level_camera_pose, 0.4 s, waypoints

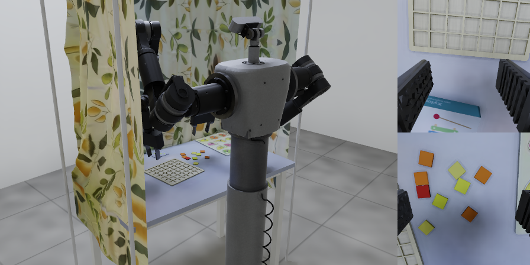R 10 731 2021, -14 97 19, 83 1 56, 80. L -218 747 1726, 12 98 17, 78 1 -62, 51. Camera 875, 0 34 94, 100 0 0
R503683755486597519583501556080 L446687681512598517578501438051

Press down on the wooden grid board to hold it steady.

R489689750482596521576500565080 L452700683516597517573500431033
